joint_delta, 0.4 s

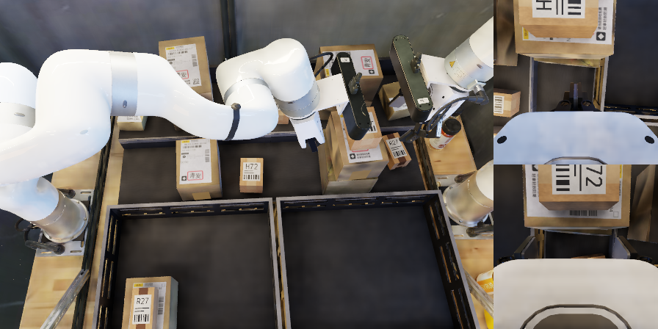R joints 163 61 -192 23 -3 65 -26, 109 -292 275, -2 33 -94, 100 6 0, 82. L joints -8 19 18 87 -11 49 10, 82 -105 255, 2 -32 -95, -100 -7 1, 0. Camera -321 50 988, 43 0 -90, -4 -100 -2

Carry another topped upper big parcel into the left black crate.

R490505489456493465489499 L531559492580478519530500
